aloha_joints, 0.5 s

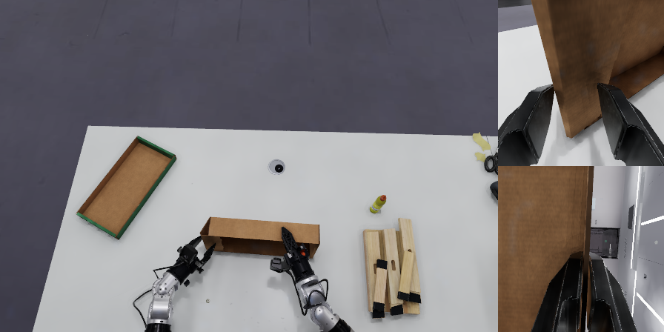R joints -6 -22 36 -22 -71 22 11, 340 -39 147, 93 37 -4, 5 -1 100, 2. L joints 3 42 -2 0 -33 7 -35, 326 175 86, 77 -58 -26, -59 -80 1, 37. Camera 42 37 1137, 45 2 -89, 1 -100 -2
[0.048, 0.738, -0.039, 0.004, -0.577, 0.120, -0.619, 0.44, -0.104, -0.381, 0.620, -0.378, -1.236, 0.376, 0.199, 0.03]

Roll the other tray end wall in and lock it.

[0.094, 0.610, -0.071, -0.084, -0.506, 0.100, -0.404, 0.32, -0.110, -0.392, 0.616, -0.386, -1.230, 0.376, 0.235, 0.00]
